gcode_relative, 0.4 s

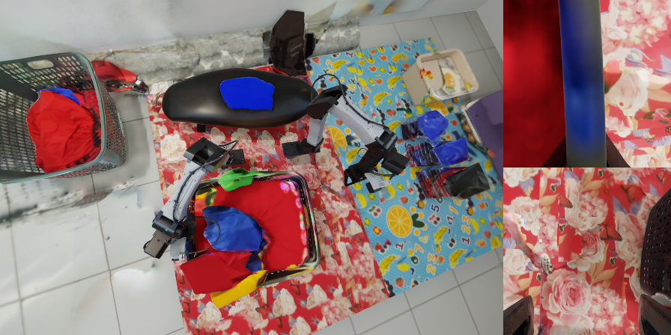R -230 -320 408, -51 3 -86, -14 98 12, 69. L -328 411 320, -38 -13 -92, 6 99 -16, 16. Camera -214 241 1160, 15 -16 -98, -17 -98 13

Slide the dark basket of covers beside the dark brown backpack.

T1 G91 G1 X-3.6 Y11.8 Z0.0 A0.3 B0.7 C-3.5 S69.1
T2 G91 G1 X0.0 Y0.0 Z0.0 A0.0 B0.0 C0.0 S0.0
